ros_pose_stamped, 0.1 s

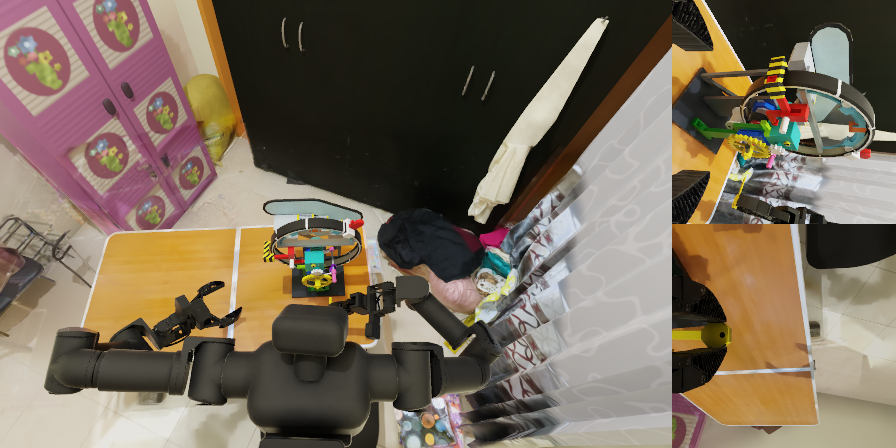R 289 -45 204, 0 75 -66, 2 66 75, 25. L 301 283 325, 62 -73 -28, -76 -65 0, 105. Camera -142 -42 1521, 52 -1 -85, 2 -100 2
right_pose: {position: {x: 0.2894, y: -0.0446, z: 0.2036}, orientation: {x: -0.009, y: -0.912, z: -0.411, w: 0.005}}
right_gripper: {position: 0.0252}
left_pose: {position: {x: 0.3006, y: 0.2826, z: 0.3254}, orientation: {x: 0.727, y: -0.334, z: 0.545, w: 0.251}}
left_gripper: {position: 0.1052}

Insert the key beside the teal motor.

right_pose: {position: {x: 0.2959, y: -0.0273, z: 0.2393}, orientation: {x: -0.006, y: -0.854, z: -0.521, w: 0.002}}
right_gripper: {position: 0.0000}
left_gripper: {position: 0.1051}
